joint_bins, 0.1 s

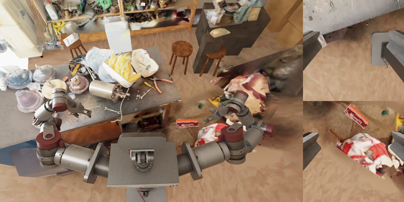R joints 136 -26 -87 -123 85 131 13, 310 -474 137, 29 -2 -96, 62 -76 21, 82. L joints 32 49 -60 -117 -80 127 -73, 324 431 142, 5 -2 -100, -4 -100 1, 76. Camera -152 -17 1213, 48 -3 -87, -3 -100 2

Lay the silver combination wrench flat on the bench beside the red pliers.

128 128 128 128 128 128 128 252 121 137 137 127 131 124 125 196
